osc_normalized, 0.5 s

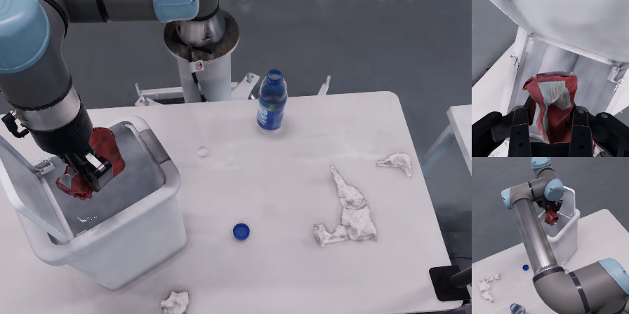R 679 170 381, 8 2 -100, -24 -97 -4, 40. Camera 854 501 978, -44 -20 -88, -41 91 0

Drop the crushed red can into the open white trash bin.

[-0.003, -0.001, 0.001, 0.003, -0.009, 0.000, -1.00]
